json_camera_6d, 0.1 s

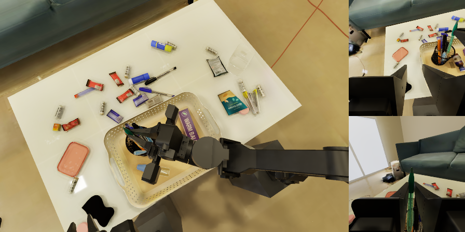R -100 46 451, -96 -27 13, 29 -87 39, 8. L -171 202 344, -40 -39 83, 89 -38 25, 26. Camera 651, 0 -26 -97
{"right": {"position": [-0.100, 0.046, 0.451], "rotation": [-0.006, -0.414, -0.910, 0.295, -0.871, 0.394], "gripper": 0.008}, "left": {"position": [-0.171, 0.202, 0.344], "rotation": [-0.214, -0.837, -0.503, 0.891, -0.379, 0.251], "gripper": 0.026}}

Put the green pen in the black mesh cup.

{"right": {"position": [-0.096, 0.058, 0.488], "rotation": [-0.006, -0.415, -0.910, 0.295, -0.870, 0.395], "gripper": 0.006}, "left": {"position": [-0.171, 0.202, 0.344], "rotation": [-0.213, -0.837, -0.505, 0.891, -0.379, 0.252], "gripper": 0.026}}
